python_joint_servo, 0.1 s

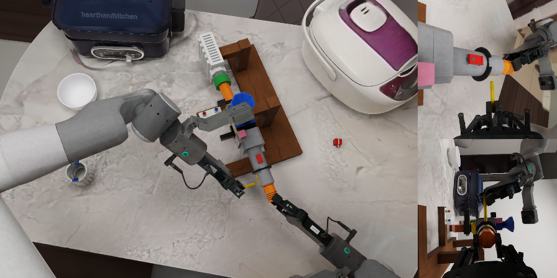R joints 41 88 -95 -124 -43 -5 -44, 301 -109 181, 52 85 3, -2 -2 100, 24. L joints -99 41 109 -101 -121 52 -20, 319 -15 189, -28 -72 -64, -63 -37 69, 5. Camera 178 29 949, 30 5 -95, 16 -99 0
right.servo_j([0.709, 1.529, -1.667, -2.159, -0.753, -0.079, -0.762])
right.gripper.move(0.024)
left.servo_j([-1.732, 0.719, 1.903, -1.764, -2.107, 0.909, -0.344])
left.gripper.move(0.005)

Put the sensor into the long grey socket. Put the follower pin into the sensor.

right.servo_j([0.719, 1.511, -1.658, -2.153, -0.741, -0.081, -0.744])
right.gripper.move(0.000)
left.servo_j([-1.737, 0.710, 1.902, -1.757, -2.108, 0.911, -0.339])
left.gripper.move(0.000)
